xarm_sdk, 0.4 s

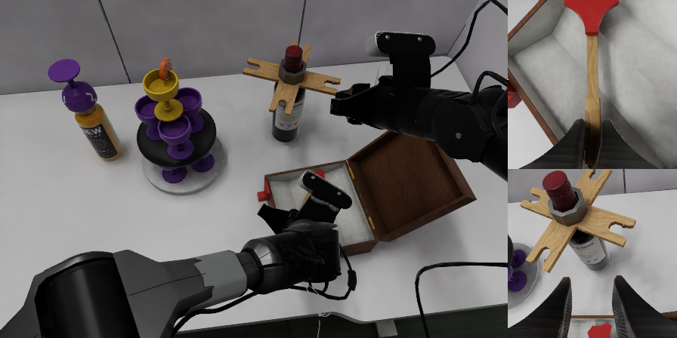R 385 -185 253, 72 28 -63, 14 -96 -25, 27. L 268 -97 60, 48 -4 -88, -54 -80 -26, 11. Camera 17 1 694, 51 -5 -86, -10 -99 0
right.set_servo_cartesian([384.6, -185.5, 252.6, -158.2, -47.0, -7.8])
right.set_gripper_position(231)
left.set_servo_cartesian([268.1, -97.4, 59.9, -163.4, -24.1, -40.6])
left.set_gripper_position(95)

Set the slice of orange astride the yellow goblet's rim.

right.set_servo_cartesian([350.4, -237.2, 246.5, -164.3, -39.3, -2.7])
right.set_gripper_position(225)
left.set_servo_cartesian([271.0, -98.0, 55.9, -163.0, -24.9, -41.1])
left.set_gripper_position(80)
